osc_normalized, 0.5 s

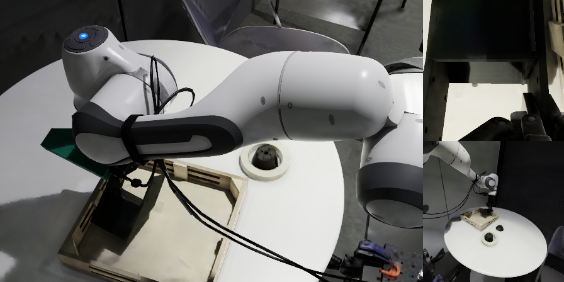R 734 -31 98, 1 0 -100, 97 -23 1, 6. Camera 385 450 884, 19 -61 -77, -95 -30 0

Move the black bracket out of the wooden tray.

[-0.002, 0.000, 0.051, -0.006, 0.008, -0.003, 0.99]
